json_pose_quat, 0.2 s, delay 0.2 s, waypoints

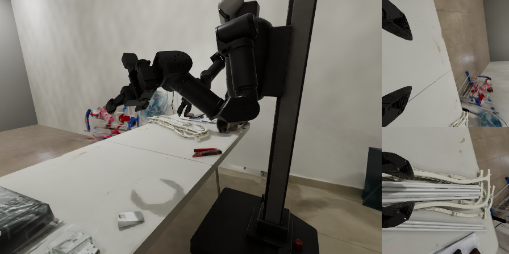R 486 -180 109, 48 -16 -86, -32 -95 0, 45. L 380 455 255, 77 -29 -57, -37 -93 -3, 92. Camera -223 1008 421, 45 -85 -28, -88 -47 0
{"right": {"position": [0.486, -0.180, 0.109], "rotation": [0.043, 0.953, -0.157, 0.257], "gripper": 0.045}, "left": {"position": [0.380, 0.455, 0.255], "rotation": [0.075, 0.870, -0.173, 0.456], "gripper": 0.092}}

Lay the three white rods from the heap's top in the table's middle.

{"right": {"position": [0.484, -0.179, 0.103], "rotation": [0.042, 0.953, -0.157, 0.254], "gripper": 0.046}}
